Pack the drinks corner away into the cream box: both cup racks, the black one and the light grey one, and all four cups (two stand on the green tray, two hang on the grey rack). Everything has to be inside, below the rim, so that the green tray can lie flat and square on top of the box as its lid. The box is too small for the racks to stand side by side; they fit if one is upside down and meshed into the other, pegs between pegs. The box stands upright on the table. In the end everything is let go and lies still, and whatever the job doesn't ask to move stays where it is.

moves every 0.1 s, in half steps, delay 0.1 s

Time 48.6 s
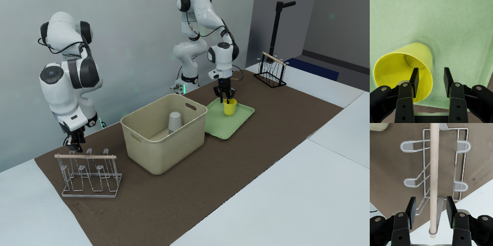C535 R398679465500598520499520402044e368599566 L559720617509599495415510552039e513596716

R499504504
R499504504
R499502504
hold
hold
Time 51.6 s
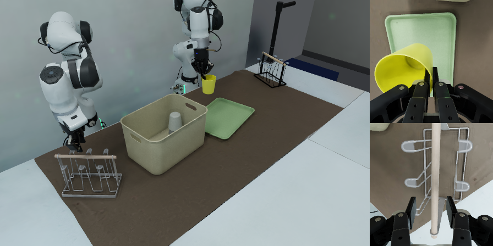C535 R398679465500598520498520402044e368599567 L522666588510599493421512561007e508597713

L399438359503510505493
L392486354503510505493
L388526351503510505493
L407548368502508507493
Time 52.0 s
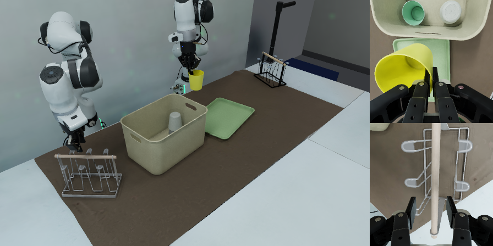C535 R398679465500598520498520402044e368599567 L505654573510599492425513564007e509602697

L426552389502508507493
L462538424502504507493
L488520451
L502506469
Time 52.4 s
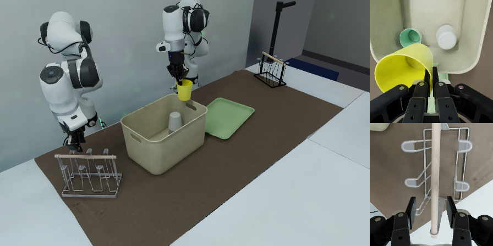C535 R398679465500598520498520402044e368599567 L493661560509599493427511567007e508610682

L506502479
L505504483
L502510484
L501514488
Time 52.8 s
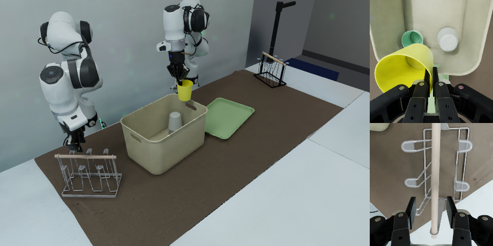C535 R398679465500598520498520402044e368599567 L494660558508599493426511566007e509612679

L500512492
L501506496
hold
L501494502
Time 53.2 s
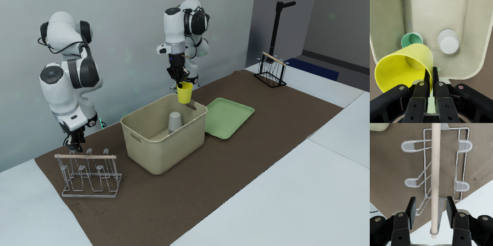C535 R398679465500598520498520402044e368599567 L493662556507600494426509567007e509613677

L503494503
L503496505
L503498505
L503500505
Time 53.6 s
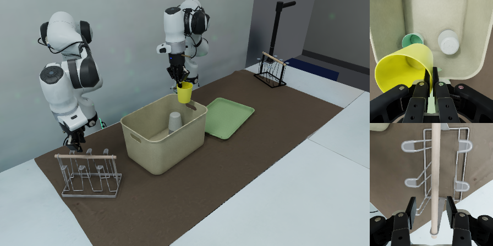C535 R398679465500598520498520402044e368599567 L493661556507600493426510567007e509614677

L503500505
L501500504
L501500504
L501500504
L501500504
L501500504
L501500504
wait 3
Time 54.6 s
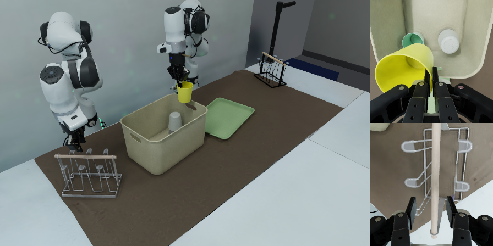C535 R398679465500598520498520402044e368599567 L494661556507600493427510567007e509613678

hold
hold
hold
hold
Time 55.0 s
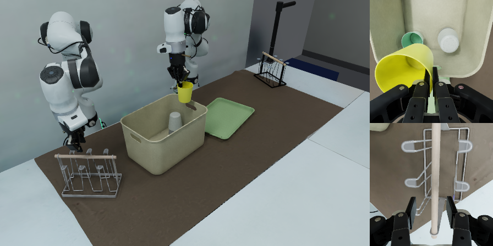C535 R398679465500598520498520402044e368599567 L494661557507600494427510567007e509613678

hold
R501516502 L509516488
R501530504 L522532479501500498493
R500558508 L548568461
R499580512502502499500 L567598443502502499493
R501584513 L563622440
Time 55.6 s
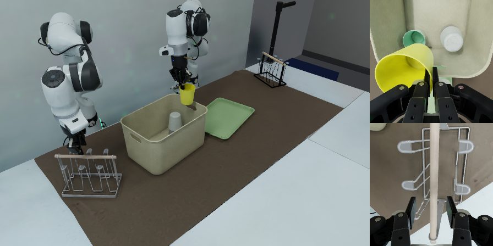C535 R398686466499598520498520402044e368599566 L499667555508599495427510567007e511615676

R501578513 L552634445504500499493
R503556511 L527632460
R506536510 L507626473
R508516508 L498598483
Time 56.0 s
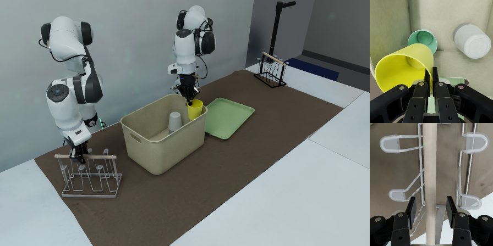C535 R397696467498598521498521402044e369600565 L506685550508600497427508568007e513619672

R509504504 L496574491
R507498504 L500542492
R507496504 L502520492
R507496504 L503506490
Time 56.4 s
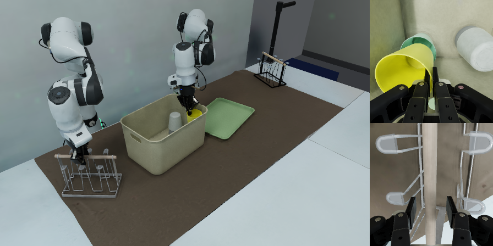C535 R397698467498598521498521402044e369600565 L505696550508600498428507569007e514620671

R507496504 L503502490
R507496504 L503502490
R507496504 L503502490
R507496504 L500502492
R505498503 L500502494
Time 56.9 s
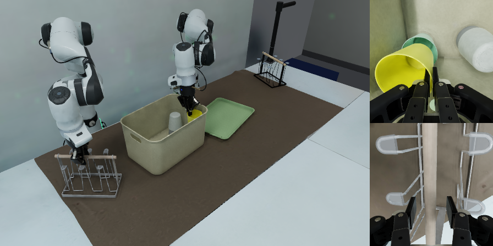C535 R398698467499598521498521402044e369600565 L506696549508600497428508569007e514620671

R503498503 L497502495
L497504495
L497504495
L497504497
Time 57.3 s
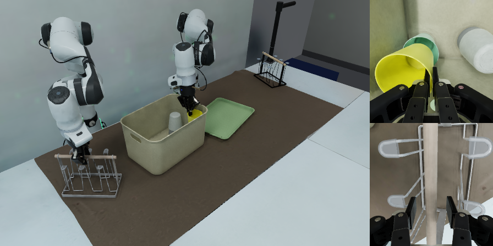C535 R398697467500598521497521402044e369600566 L506696549509600496427509568007e514620671

L497502497
L499502496
hold
hold
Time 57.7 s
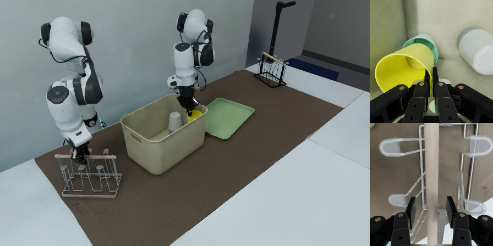C535 R398697468500598521497521402044e369600566 L506697549509600497427509568007e514620670

hold
L499498498
L499498498
hold
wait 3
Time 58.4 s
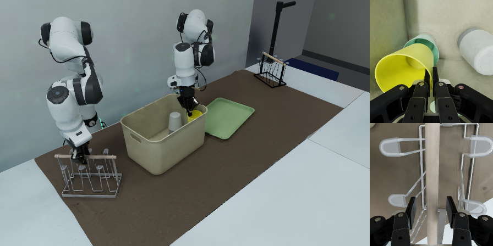C535 R398697468500598521498521402044e369600566 L506697548509600496427509567007e514620670

hold
hold
hold
R500498500500500500460 L502502501
R501498498500500500460 L502506501
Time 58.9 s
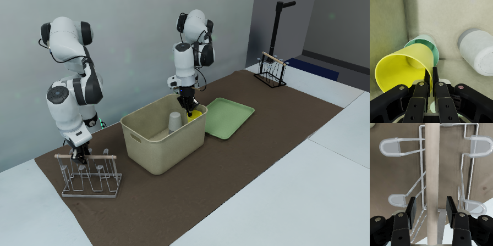C535 R398697468500598521498521402042e369600566 L506697548509600496427509567007e514621670

R501498498500500500460 L504518501501500502493
R501498498500500500474 L504530501
R500498500500500500485 L504540501
R500498500500500500485 L504548501
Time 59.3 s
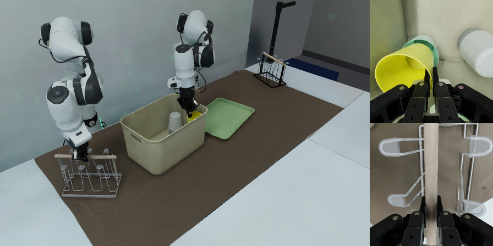C535 R398697468501598521498521402015e369600566 L506699548509600497427508568007e514621669

R500482500500500500485 L503542503
R500466500 L504534507
R505412505500494500490 L506520510
R510358509500490500490 L505510512
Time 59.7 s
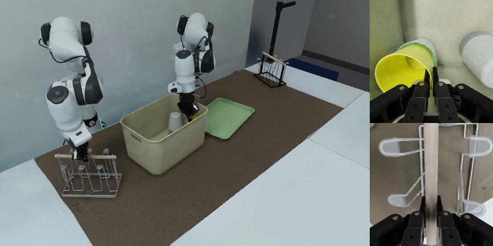C535 R398697468501598521498521402015e368599566 L505704547508600497427508568007e514623668

R520308518499480502490 L505508512500500500519
R525280521497472503490 L505508512500500500519
R526274526497466505490 L505508512500500500519
R522280525496464509490 L505508512500500500511
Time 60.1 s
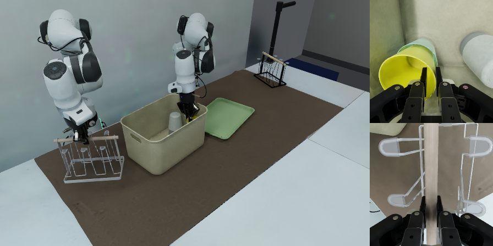C535 R403673471502598522508522403015e366598570 L505705547508600497427508568021e514623668

R522292525497464512490 L498480514
R525302521496464514490 L493450517
R552346539496464514490 L458398541
R577388551496464515490 L424358567
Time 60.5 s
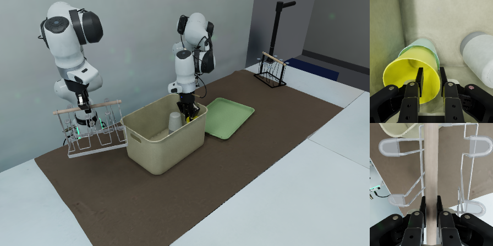C535 R410638480500598521530520407015e367598572 L505702547508600496427509568026e513621670

R611440575496466515490 L402340596
R629474592496464515490 L395340617504496501500
R636490604494466515490 L463386639504488501500
R634494612494470515490 L536432654505480503500
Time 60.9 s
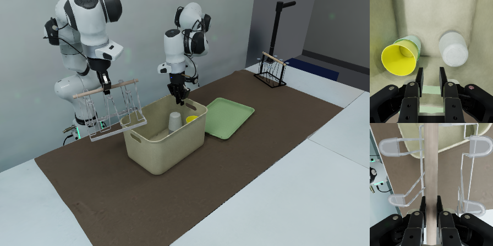C535 R428632493496598521547520414015e371598573 L493681557509599495427510567026e510613679

R629494615493472513490 L608476669505472505522
R627494614493472513490 L653500679505468505522
R622510609491472512490 L667508681502466507522
R622526601491472510490 L664506684500470506510
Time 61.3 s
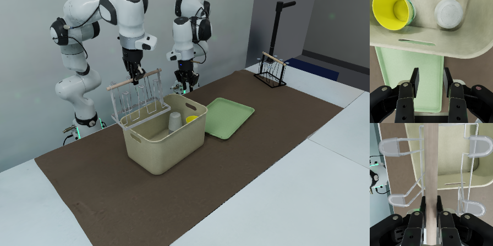C535 R451632514491598520563521425015e376598576 L508675577509600499418508556043e510602698

R599536570489480510490 L655504682498472506500
R579540544490486508490 L646502677496474507500
R543528509490494508490 L641502672496474507500
R516514488490500506490 L638500667496474507500
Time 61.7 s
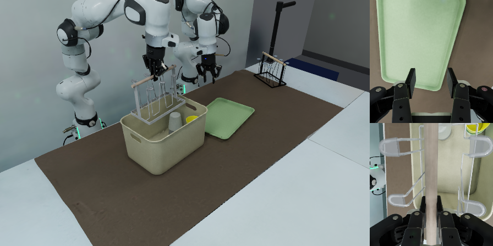C535 R467638529487597518573522435015e380599578 L536677603509600502409507540048e508596719

R498502477488504505490 L638500660494474509500
R494494476488506505490 L637500656494476509500
R492494477488506505490 L636500652494476509500
R491494479488506505490 L637498648492476506500
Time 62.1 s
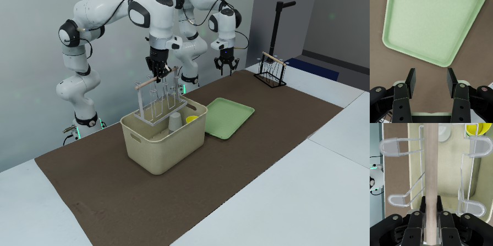C535 R469639529486597518574522436015e382600577 L562678628507600504403506523048e504595732

R496492484491506504490 L640498644493476504500
R498492491493504502490 L646496644495476503500
R501492498 L650496645495476503500
R502494501 L652496644498476501500
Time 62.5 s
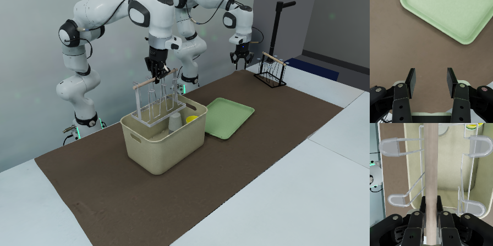C535 R468639527485598514572521434015e382600577 L586679652503600502400503506048e503596738

L655496640498476501500
L661496636498476501500
L668496631499476502500
L676496631501476502500
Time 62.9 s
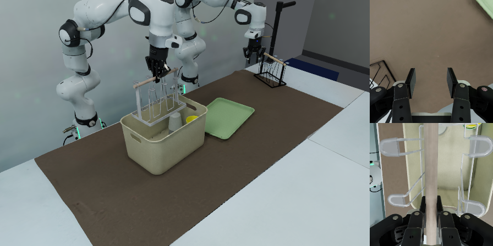C535 R468638527485598513572520433015e382600577 L609679677502600500401502489048e506596738

L683496629503476503500
L686496628501476504500
L689498624501476504500
L687498622498476506500
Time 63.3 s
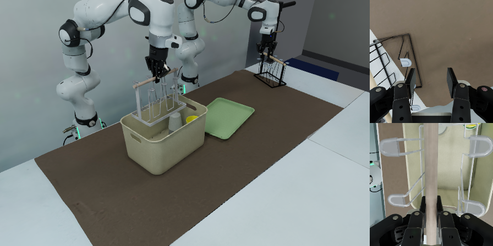C535 R468638527485598513571520433015e382600577 L637680704502600501404502471048e520596731

L660498598498480506500
L633496575498486506500
L587494531498496506500
L549490501
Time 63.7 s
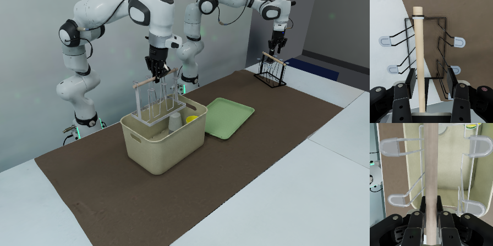C535 R468638527485598513571520433015e382600577 L655681720501600501409502459048e534599724

L524486481497506503500
L510482478495506503500
L504482478493506502500
L504484478493506502500
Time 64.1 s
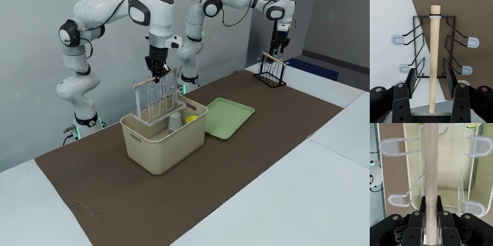C535 R468638527485598514571520433015e382600577 L660682721501600502409502458048e539601721

L505490483495506503500
L505496489
L503502495
L504504499
